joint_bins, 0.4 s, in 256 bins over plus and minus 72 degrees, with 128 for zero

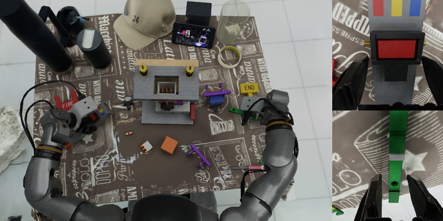R joints -73 -53 93 56 19 10 70, 316 -320 20, -7 -17 -98, 95 -31 -2, 30. L joints -48 77 -44 15 -24 39 -66, 299 273 45, 20 -28 -94, -79 -61 1, 59. Camera 103 1 873, 27 2 -96, 1 -100 -2

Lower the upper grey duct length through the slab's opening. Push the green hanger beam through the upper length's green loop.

129 130 128 131 128 126 128 91 129 126 128 129 128 128 130 182
